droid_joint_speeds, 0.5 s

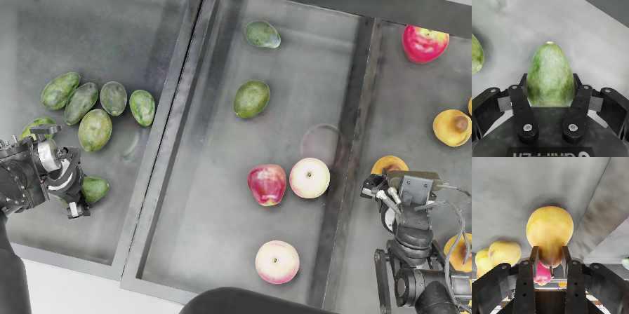R joints 35 3 39 31 -123 11 -13, 495 -178 83, 65 8 -75, -12 99 0, 34. L joints -47 25 34 -34 -68 3 29, 291 403 26, 5 -7 -100, -85 -53 -1, 58. Camera 93 17 1297, 27 9 -96, 30 -95 0

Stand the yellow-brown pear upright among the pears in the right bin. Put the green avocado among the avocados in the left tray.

[0.01, 0.02, 0.00, -0.05, 0.00, -0.02, 0.02, 0.67, 0.00, 0.00, 0.00, 0.00, 0.00, 0.00, 0.00, 0.40]
